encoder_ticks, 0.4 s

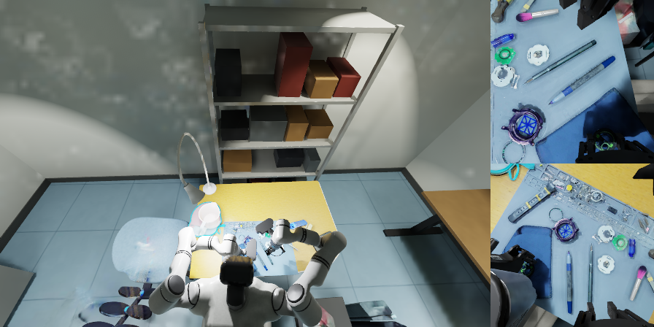R joints 60 70 -115 -119 -89 -102 227, 236 -169 116, 1 2 -100, 58 -82 -1, 24. L joints -62 -112 126 109 123 99 -184, 196 -21 25, 0 -21 -98, -100 0 -1, 36. Camera -66 -17 1199, 64 2 -77, 6 -100 3
2727,2842,740,694,1040,885,4631,24,1348,779,3487,3287,3443,3179,-47,36

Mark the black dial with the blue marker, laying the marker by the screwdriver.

2720,2807,762,700,1072,868,4607,24,1295,783,3507,3253,3416,3165,-73,30
